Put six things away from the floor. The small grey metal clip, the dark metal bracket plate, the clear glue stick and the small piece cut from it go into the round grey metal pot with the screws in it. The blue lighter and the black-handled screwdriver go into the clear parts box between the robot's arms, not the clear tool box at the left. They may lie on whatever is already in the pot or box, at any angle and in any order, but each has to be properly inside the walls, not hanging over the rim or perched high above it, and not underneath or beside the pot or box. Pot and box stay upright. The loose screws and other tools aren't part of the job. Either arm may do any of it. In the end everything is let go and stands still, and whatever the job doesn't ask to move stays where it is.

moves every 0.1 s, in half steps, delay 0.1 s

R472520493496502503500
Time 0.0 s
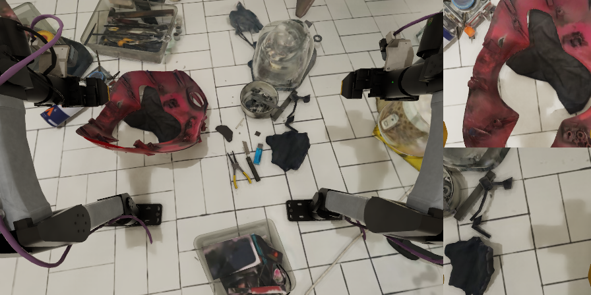C571 R590621335497586551600503502093 L414620327497588548600501505093

R441540487494504503500
R398568477489508508489
R378576468488516509489
R370580466486526513484
R372584471483534514489
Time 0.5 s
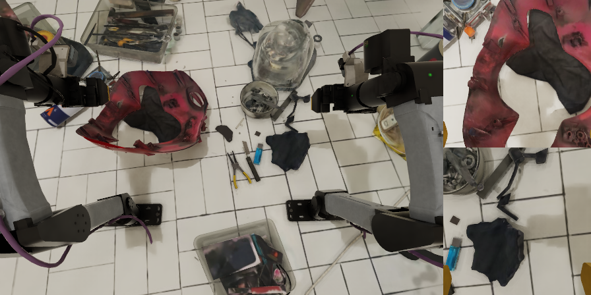C571 R570635330490591540600508506081 L414620327497588548600501505093

R372588474480542514484
R370594478476544514489
R375608482474544513485
R381618483476542514490
R412636489479538513489
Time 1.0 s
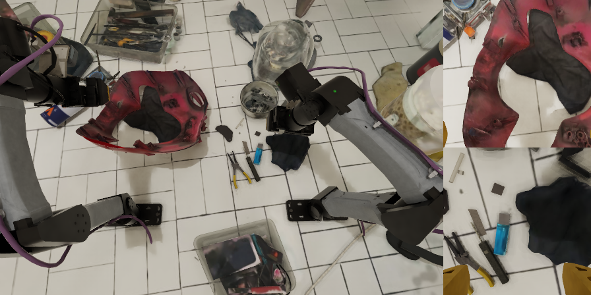C571 R542656322489597524599513492056 L414620327497588548600501505093

R435650493480534514494
R461634501488524514500
R471612507496516511500
R475560511503508511500
R479524513504506509500
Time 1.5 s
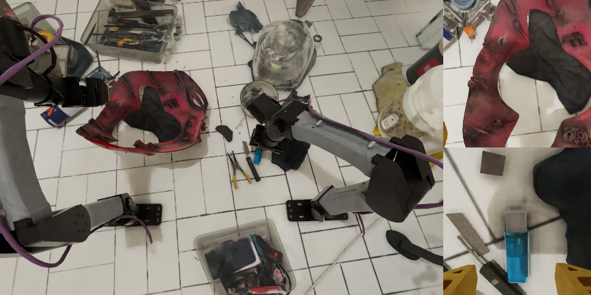C571 R534686319489598514596514475048 L414620327497588548600501505093

R484504507503502506500
R491502500
R497504494
R499504490
R500504488
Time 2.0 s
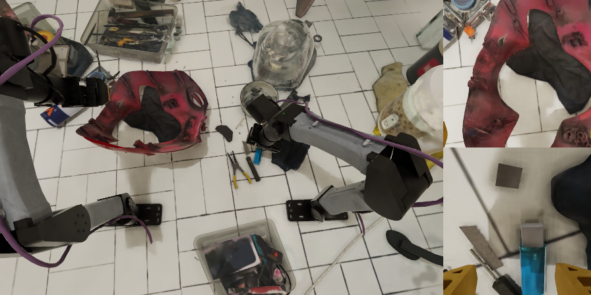C571 R532685322486597518595518474048 L414620327497588548600501505093

R500506488
R500506488494500499500
R500504488
R501504489
R501506489
R501506489
R503522483490496494500
R503538479484492488500
R506554473478490486500
R507560472476490482500
R508550473478490486500
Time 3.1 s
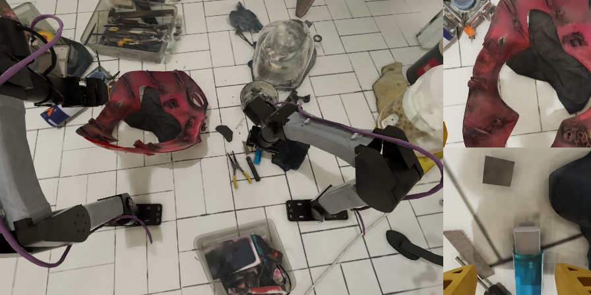C571 R533691321490599512596512474048 L414620327497588548600501505093

R509542475480492486500
R506524481486494492500
R504514484490494494500
R503510486491494495500
R503510486491494495500
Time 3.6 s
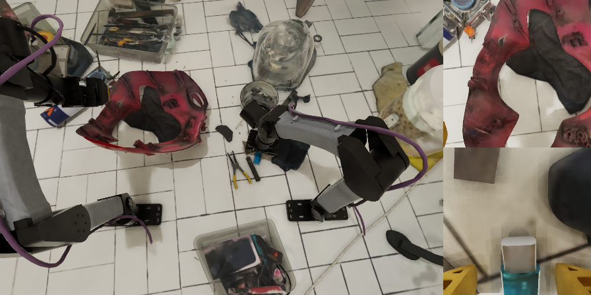C571 R534697319495600506597507475048 L414620327497588548600501505093

R503510486491494495500
R503510486491494495500
R503510486491494495500
R503510486493496496500
R503510486493496496500
R503510486493496496500
R503510486493496496500
R503510486493496496500
R503510486493496496500
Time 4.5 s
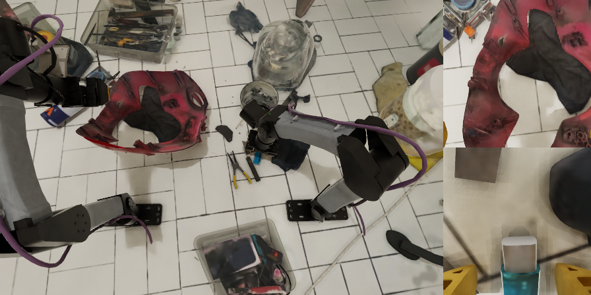C571 R533697319495600506597506476048 L414620327497588548600501505093

R503512479493498496500
R502516471493498496500
R503516474493498496500
R503516474492500498500
R505516475489500499460
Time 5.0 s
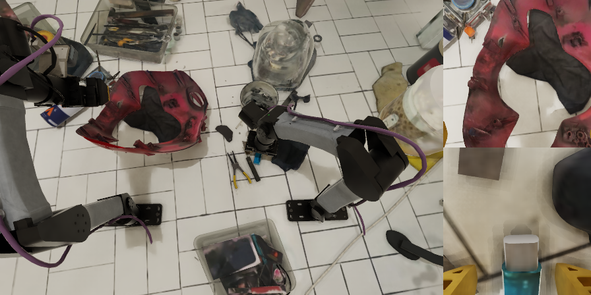C571 R533697319496600506597505478048 L414620327497588548600501505093

R505516475489500499460
R503510474489500499472
R505510475490500497478
R505510475490500497478
R505510475490500497478
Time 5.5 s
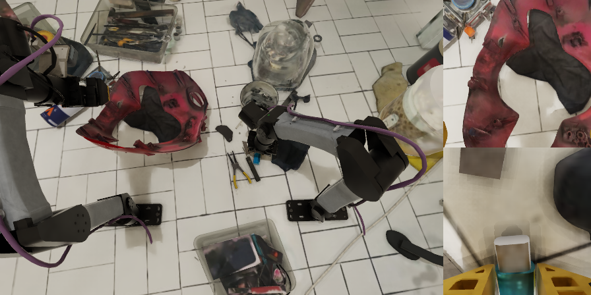C571 R533697318496600506597506478023 L414620327497588548600501505093

R505488475490500497490
R504464477490500497490
R504422477493500501490
R503382486498502503490
R503374490
R510388487503502504490
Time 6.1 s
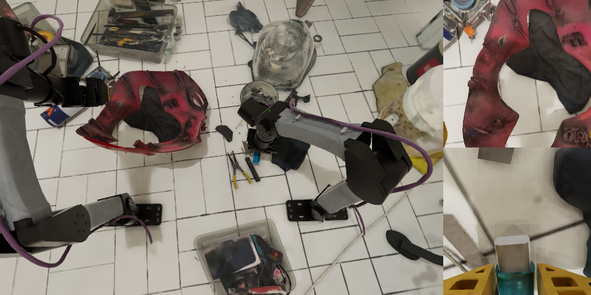C571 R531688318494600505597507479023 L414620327497588548600501505093

R517432478
R522462473494502494490
R520498477491502492490
R516524479489502491490
R513522482491502492490
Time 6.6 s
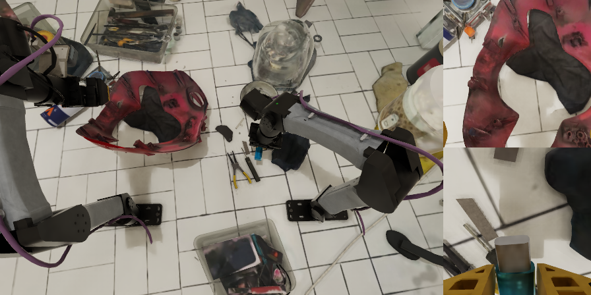C571 R532681318493600506597508479023 L414620327497588548600501505093

R512518484492502493490
R508504491
R504498493
R504498493
R505498491
R505498491
R505498491
R505498491
R505498491
R505498491
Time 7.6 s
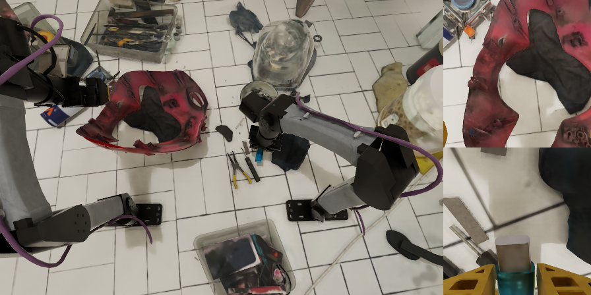C571 R533684316496600503598504478023 L414620327497588548600501505093

R504496493
R503496495
R505496496
R505496496
R497476469
R488456443500498500490
R478428396500490500490
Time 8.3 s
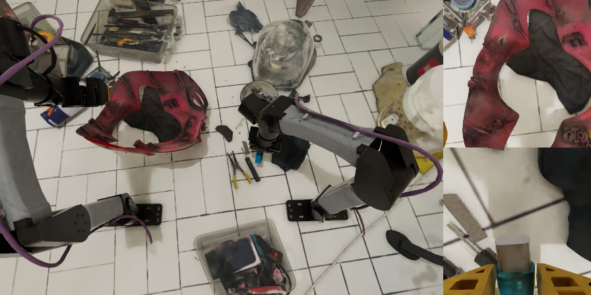C571 R532684314496600503598504479023 L414620327497588548600501505093

R478408364498486499490
R478414339497482496490
R480428332496482495490
R478452331497482496490
R477468333497484496490
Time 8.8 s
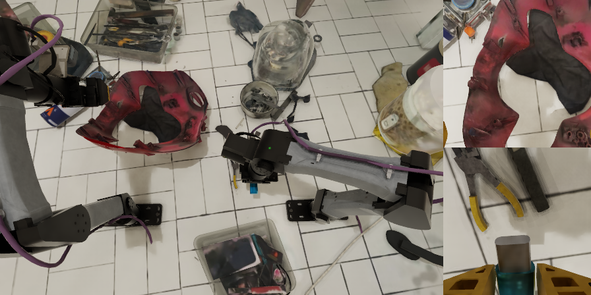C571 R521672284494600503600506501023 L414620327497588548600501505093

R473476336499486497490
R467478339501488498490
R466494352501494498490
R467512362502498497490
R473546402501504498490
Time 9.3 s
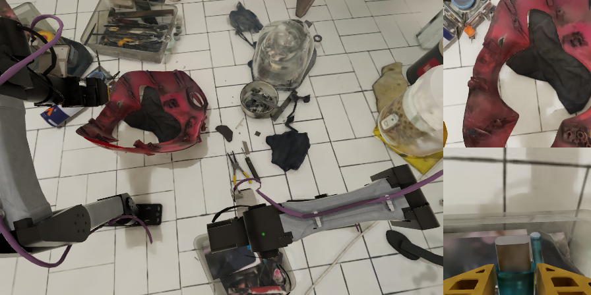C571 R514670247496600501597504523023 L414620327497588548600501505093

R468572427501506503490
R472576464500510504490
R481572485500510504490
R485558494499506506490
R484550496499504506490
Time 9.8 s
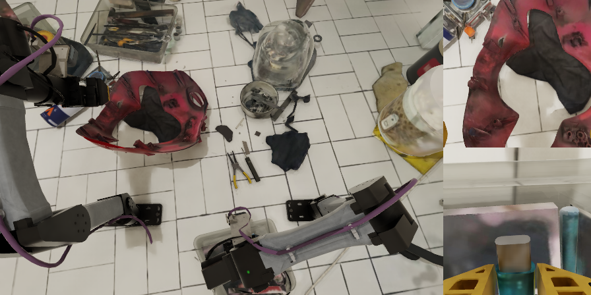C571 R512685236498600502598502522023 L414620327497588548600501505093

R486532497499502506490
R488518498
R491506500
R494504499
R494504499
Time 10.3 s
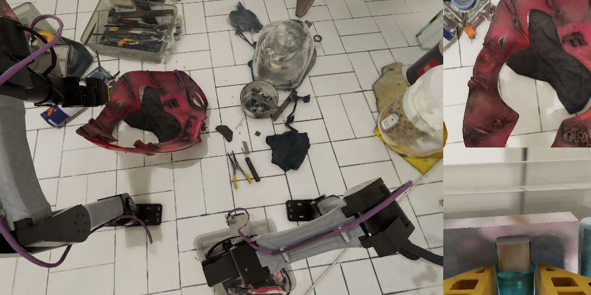C571 R511689236496600501598503522023 L414620327497588548600501505093

R496504500
R497504501
R499504502
R499504502
R499504502
R497504501
R499504502
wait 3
R499504502502502501514
R499504502502502501512
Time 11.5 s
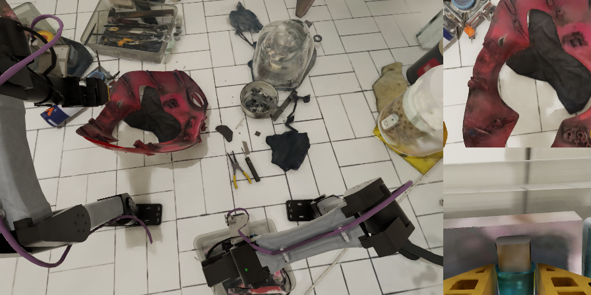C571 R510689235496600501598504521023 L414620327497588548600501505093

R499504502502502501511
R507504504
R507504504
R507504504
R507472504
R507442504
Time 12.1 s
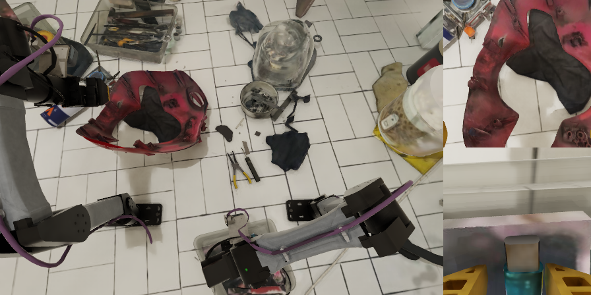C571 R509688235494600501598506520034 L414620327497588548600501505093

R509402517502498497500
R508366530503496499500
R519372573504494500500
R534392611507490499500
R547432653510486499500
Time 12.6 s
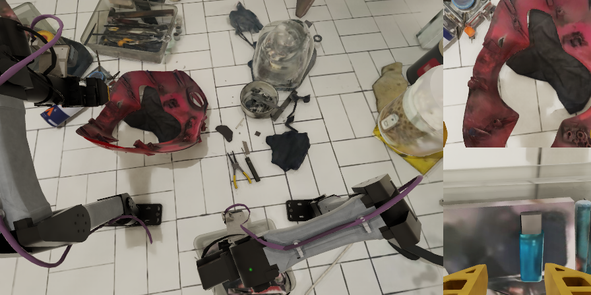C571 R507674239491600500598509520034 L414620327497588548600501505093

R547458669512480500500
R550476677515472502500
R549484674517466503500
R542484670516462504500
R536484669517460507500
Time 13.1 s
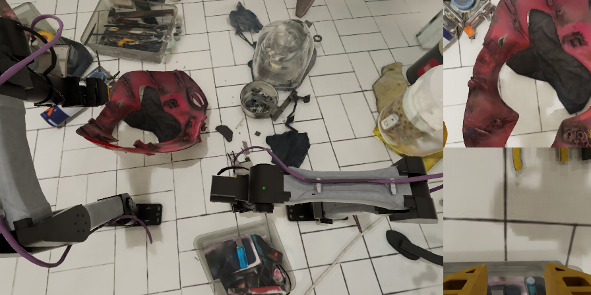C571 R514669273489599503597510521034 L414620327497588548600501505093

R525496659516460509505
R519508646516460512505
R509546611516464509500
R500582582512468507500
R491592548509472508500
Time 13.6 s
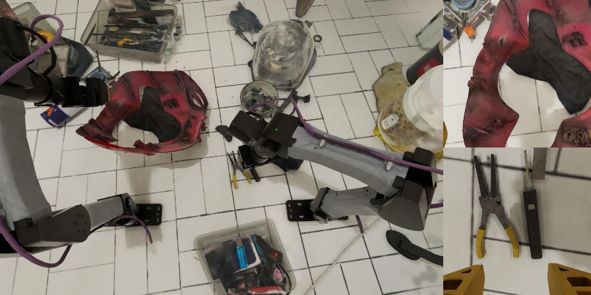C571 R521676302487599507594510533038 L414620327497588548600501505093

R481580533510480510500
R473538528510486515500
R471508527510490515500
R475492525508494514500
R483490518504496509500
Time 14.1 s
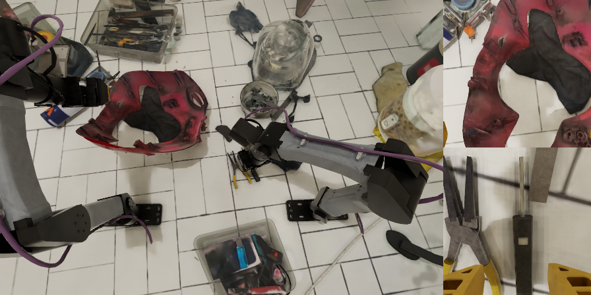C571 R521687303485599508591510540038 L414620327497588548600501505093

R490492513503496506500
R492492509503496504500
R492492509
R494492510
R493492508
R493492508
R493492508
R493492508
R493492508
R493492508
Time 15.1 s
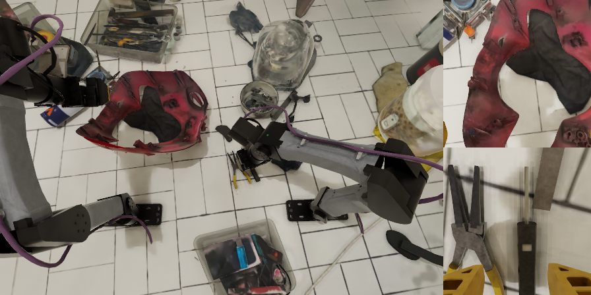C571 R520687304484598509590511541038 L414620327497588548600501505093

R493492508
R493492508
R492492507
R492492507
R493492505
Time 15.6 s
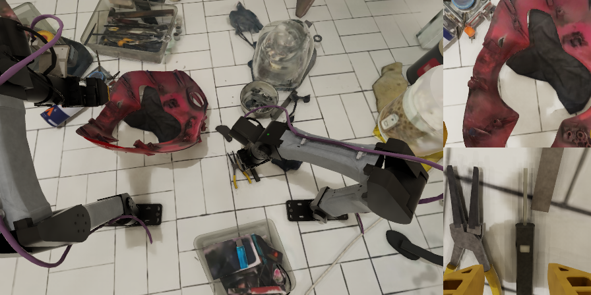C571 R520687305484598509590511542038 L414620327497588548600501505093

R493492505
R498510503497500498500
R503528502492500493500
R508542498489500487500
R512546495487500486500
R511540492489500487500
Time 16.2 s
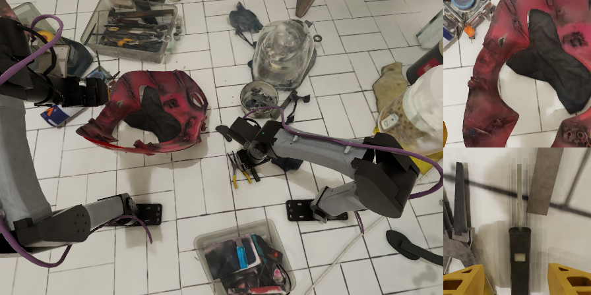C571 R521692304489599505590508542038 L414620327497588548600501505093

R511534492491500488500
R506520494495500493500
R505510496
R502504497
R502504497
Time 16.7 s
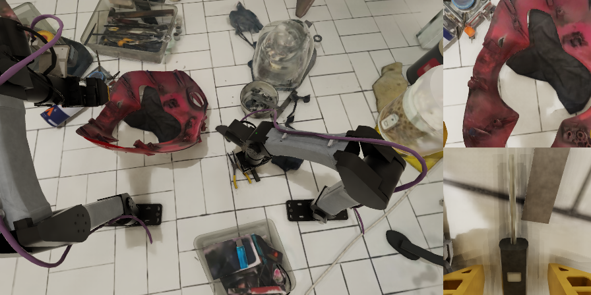C571 R522697304494600501591506542038 L414620327497588548600501505093

R502504497
R502504497
R502504497
R504504497
R504504497
R504504497
R504504497
R504504497
R504504497
R502504497498500499462
R502504497498500499462
R502504497498500499484
R502504497498500499486
R502504497498500499486
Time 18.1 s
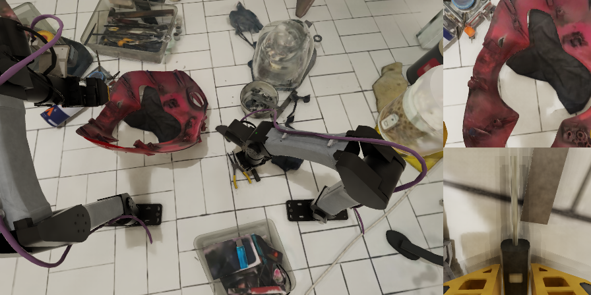C571 R522697304494600501591505542015 L414620327497588548600501505093

R502504497498500499486
R502482497
R501460498
R501420498499500502490
R500382500503500504490
R502378497503500506490
R509388492503500506490
R517426486
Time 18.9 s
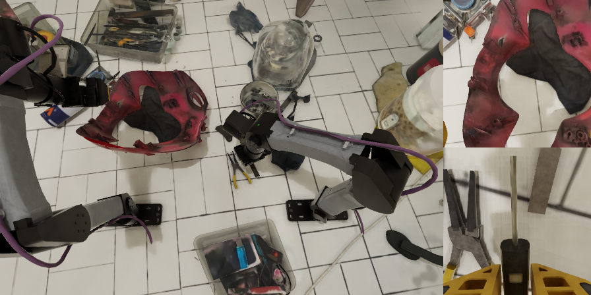C571 R520685306491600503590507542015 L414620327497588548600501505093

R519454483
R518492485496500495490
R514518487494500494490
R510516490496500495490
R509512492
